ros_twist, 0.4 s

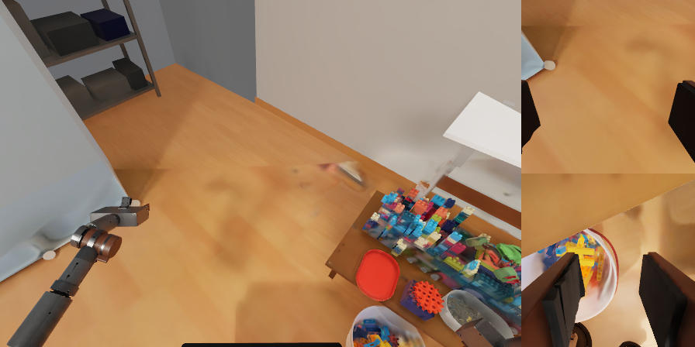R 225 -596 373, 1 0 -100, -88 -47 0, 33. L 661 458 488, 74 2 -67, 1 -100 -1, 72. Base. Camera 155 -1 1254, 66 0 -75, 0 -100 0

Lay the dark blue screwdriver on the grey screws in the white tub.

right_twist: {linear: {x: -0.063, y: -0.181, z: -0.025}, angular: {x: 0.00, y: 0.03, z: 0.04}}
right_gripper: {position: 0.034}
left_twist: {linear: {x: 0.000, y: 0.000, z: 0.000}, angular: {x: 0.00, y: 0.00, z: 0.00}}
left_gripper: {position: 0.072}
cmd_vel: {linear: {x: 0.000, y: 0.000}, angular: {z: 0.000}}
